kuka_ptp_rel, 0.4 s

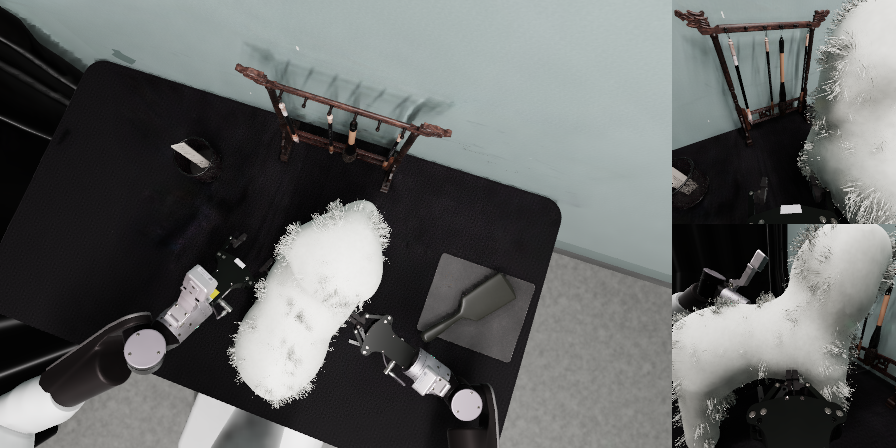R joints 40 51 -67 -72 68 -29 54, 462 -112 179, 27 96 6, 96 -28 1, 0. L joints -19 39 31 -117 -61 46 30, 512 116 171, 79 -31 -53, -37 -93 -1, 64. Camera 570 -37 972, 6 2 -100, 35 -94 0

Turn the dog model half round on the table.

R: PTP_REL {A1 -6.78, A2 8.23, A3 -1.49, A4 -15.86, A5 -5.14, A6 -3.66, A7 -17.10}
L: PTP_REL {A1 -12.79, A2 5.08, A3 7.75, A4 12.44, A5 7.11, A6 -4.18, A7 -28.76}
L: GRIP(68.0)
